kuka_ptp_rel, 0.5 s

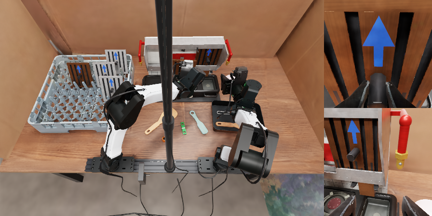R joints -19 69 27 30 -30 -4, 373 -290 241, 97 18 -15, 18 -98 -1, 42. L joints -53 114 85 -11 -45 -28, 414 -86 196, 89 0 -46, -2 -100 -4, 16. Camera -196 12 880, 52 1 -86, 1 -100 -1

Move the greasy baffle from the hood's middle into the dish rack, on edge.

R: GRIP(41.8)
L: PTP_REL {A1 1.22, A2 -14.61, A3 -18.38, A4 10.24, A5 0.04, A6 4.94}
L: GRIP(0.0)
